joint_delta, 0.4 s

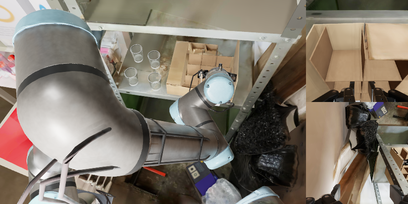R joints 44 -127 110 -95 -69 -42, 376 -370 425, 50 0 -87, 0 100 0, 87. L joints 33 -59 113 -176 -55 -45, 593 -78 76, 71 -4 -70, 3 100 -2, 28. Camera 72 -1 751, 46 19 -87, 20 -97 -11

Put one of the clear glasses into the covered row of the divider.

R500500500500500500501 L477469547465552494540
